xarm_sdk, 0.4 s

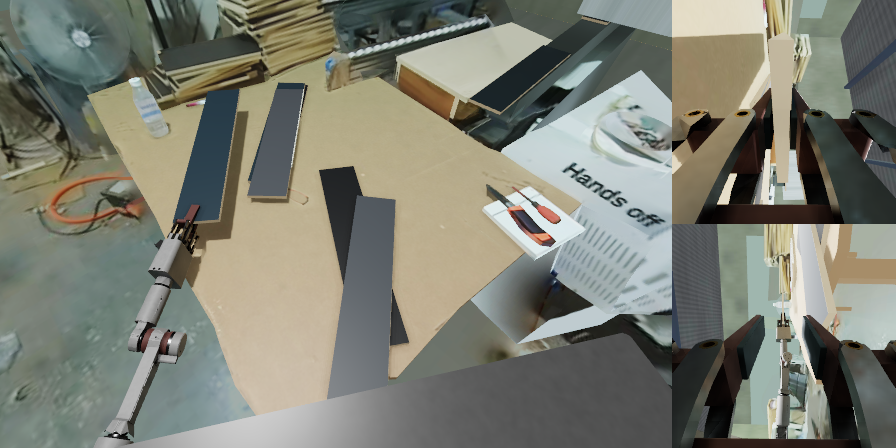R 116 -123 74, 95 32 0, 0 -1 -100, 35. L 700 230 81, 96 -28 3, -3 2 100, 10. Base. Head -12 52. Camera 113 -11 696, 61 -13 -78, -20 -98 0
right.set_servo_cartesian([116.3, -123.3, 73.8, -90.0, -0.6, -71.5])
right.set_gripper_position(381)
left.set_servo_cartesian([700.2, 230.4, 80.8, 88.1, 0.7, 73.6])
left.set_gripper_position(108)
base.move(0.0, 0.0, 0.0)
head.move(-12.0, 52.0)

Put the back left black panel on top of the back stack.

right.set_servo_cartesian([116.3, -123.3, 73.8, -89.9, -0.5, -71.6])
right.set_gripper_position(393)
left.set_servo_cartesian([729.4, 111.7, 117.2, 88.7, -0.1, 68.4])
left.set_gripper_position(0)
head.move(-11.9, 51.8)
